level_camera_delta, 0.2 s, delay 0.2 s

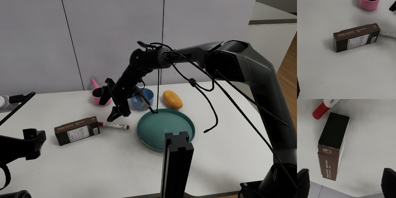R -146 442 511, -58 81 -9, 48 25 -84, 71. L -278 310 266, -4 56 83, 99 -8 11, 100. Camera 563, 0 61 79, 100 0 0

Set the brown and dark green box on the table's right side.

R475509509486504503499
